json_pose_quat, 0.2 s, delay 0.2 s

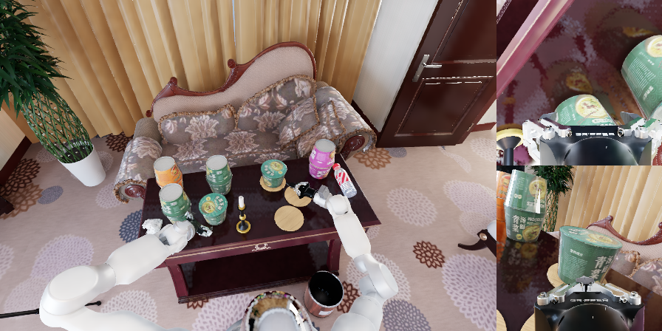R 768 -197 51, 70 68 -23, 72 -65 25, 0. L 579 235 59, 67 -23 -71, 59 74 32, 102. Camera -86 43 1111, 69 -3 -72, -8 -100 -3
{"right": {"position": [0.768, -0.197, 0.051], "rotation": [0.159, -0.682, -0.387, -0.600], "gripper": 0.000}, "left": {"position": [0.579, 0.235, 0.059], "rotation": [0.380, 0.361, 0.851, 0.028], "gripper": 0.102}}

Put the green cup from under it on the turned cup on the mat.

{"right": {"position": [0.760, -0.179, 0.049], "rotation": [0.163, -0.679, -0.391, -0.600]}, "left": {"position": [0.614, 0.201, 0.052], "rotation": [0.391, 0.378, 0.839, 0.028], "gripper": 0.103}}
